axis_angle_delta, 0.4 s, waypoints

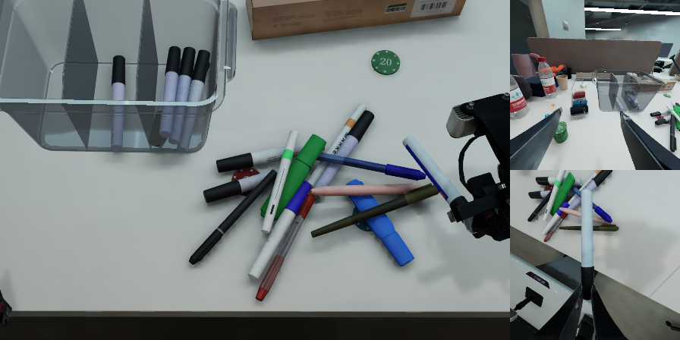R 291 -231 148, 3 29 -96, 40 -88 -26, 14. L 250 300 178, 100 -1 -1, -1 -100 0, 88. Camera 0 1 847, 44 -1 -90, 2 -100 2

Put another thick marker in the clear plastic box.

right position: 7.0 13.9 5.2; rotation: 0.66 -0.12 -0.74 23.7; gripper: 0.0
left position: 0.0 0.0 0.0
